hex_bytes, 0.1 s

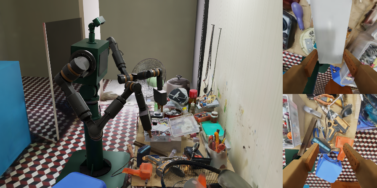R 48 722 1340, 26 97 0, 2 0 -100, 39. L 136 771 1793, 5 100 -2, 36 -3 -93, 39. Camera 939, 0 34 94, 100 0 0

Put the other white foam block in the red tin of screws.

80080080080080080073A94274E846801812776995
